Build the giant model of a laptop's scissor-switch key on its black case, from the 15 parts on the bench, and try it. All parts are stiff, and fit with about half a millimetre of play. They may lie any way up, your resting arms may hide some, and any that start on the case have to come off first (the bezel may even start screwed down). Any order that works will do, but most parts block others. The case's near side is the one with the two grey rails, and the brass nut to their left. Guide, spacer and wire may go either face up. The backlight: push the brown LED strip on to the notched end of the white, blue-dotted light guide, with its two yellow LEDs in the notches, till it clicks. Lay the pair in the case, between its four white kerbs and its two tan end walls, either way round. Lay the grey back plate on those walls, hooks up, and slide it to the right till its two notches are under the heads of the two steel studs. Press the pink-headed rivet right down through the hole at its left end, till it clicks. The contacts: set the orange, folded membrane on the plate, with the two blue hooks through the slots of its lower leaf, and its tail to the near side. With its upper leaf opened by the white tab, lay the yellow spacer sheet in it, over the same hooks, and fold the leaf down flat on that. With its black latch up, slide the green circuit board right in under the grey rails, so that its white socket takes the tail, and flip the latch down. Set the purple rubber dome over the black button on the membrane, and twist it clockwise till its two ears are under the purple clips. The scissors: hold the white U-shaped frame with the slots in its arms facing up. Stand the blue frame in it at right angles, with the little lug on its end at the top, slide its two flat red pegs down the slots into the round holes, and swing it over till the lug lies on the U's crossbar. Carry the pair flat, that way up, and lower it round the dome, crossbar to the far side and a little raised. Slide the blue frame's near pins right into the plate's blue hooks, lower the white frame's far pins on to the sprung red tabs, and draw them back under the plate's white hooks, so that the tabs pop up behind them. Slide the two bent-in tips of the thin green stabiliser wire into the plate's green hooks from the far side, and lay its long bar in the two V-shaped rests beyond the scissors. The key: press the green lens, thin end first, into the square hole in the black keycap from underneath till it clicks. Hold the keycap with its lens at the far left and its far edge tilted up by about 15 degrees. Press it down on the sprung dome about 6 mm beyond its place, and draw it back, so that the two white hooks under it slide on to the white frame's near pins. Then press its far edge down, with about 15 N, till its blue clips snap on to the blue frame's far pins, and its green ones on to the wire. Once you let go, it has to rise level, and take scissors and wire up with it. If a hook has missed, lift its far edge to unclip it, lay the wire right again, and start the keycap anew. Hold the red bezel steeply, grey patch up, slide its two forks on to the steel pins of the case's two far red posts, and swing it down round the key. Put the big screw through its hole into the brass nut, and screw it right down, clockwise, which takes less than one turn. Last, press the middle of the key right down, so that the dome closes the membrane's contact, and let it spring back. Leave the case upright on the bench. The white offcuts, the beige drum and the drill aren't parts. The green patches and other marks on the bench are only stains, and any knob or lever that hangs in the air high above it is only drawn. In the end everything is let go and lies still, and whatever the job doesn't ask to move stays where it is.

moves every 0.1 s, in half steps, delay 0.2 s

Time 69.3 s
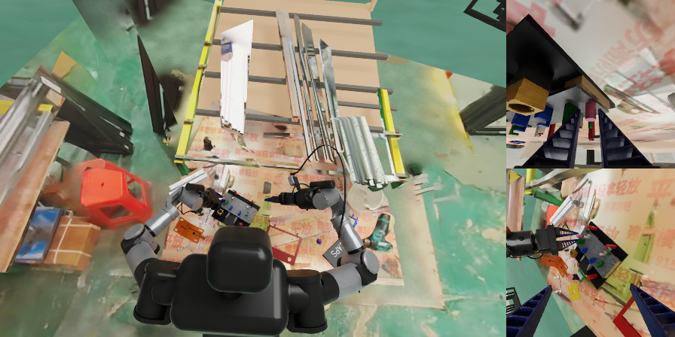C565 R525790348431568525572567516102e596744274 L464836364542587524451500587025e396755294

L494474498
L494472496
L494470498
L494470496
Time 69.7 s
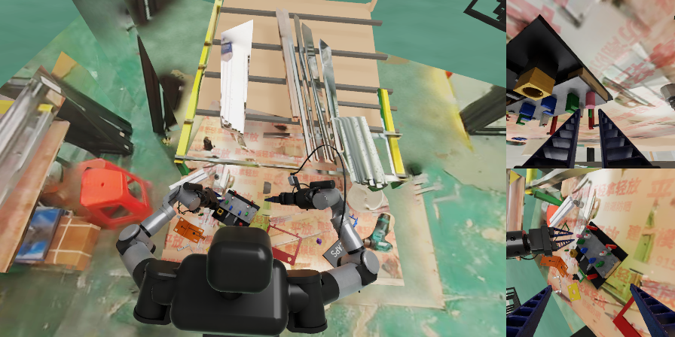C565 R525790348431568525572567516102e596744274 L462830363542587524451499587025e393753293

L492470496
L492470496
L494472498
L498484500
